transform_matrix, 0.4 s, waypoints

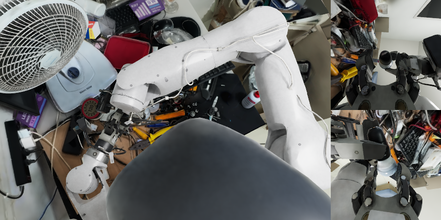R 358 -61 210, -1 0 -100, 61 -79 -1, 53. L 399 -10 198, 43 -90 -12, 12 -8 99, 60. Camera 166 -6 1009, 18 -15 -97, -63 -78 0
right matrix: 0.793 0.609 -0.009 0.358 0.609 -0.793 0.002 -0.061 -0.006 -0.007 -1.000 0.210; gripper: 0.053
left matrix: 0.897 0.116 0.428 0.399 0.437 -0.081 -0.896 -0.010 -0.069 0.990 -0.124 0.198; gripper: 0.060

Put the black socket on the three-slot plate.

right matrix: 0.792 0.610 -0.008 0.358 0.610 -0.792 0.002 -0.062 -0.006 -0.006 -1.000 0.209; gripper: 0.035
left matrix: 0.898 0.106 0.427 0.403 0.437 -0.087 -0.895 -0.016 -0.058 0.991 -0.125 0.199; gripper: 0.020
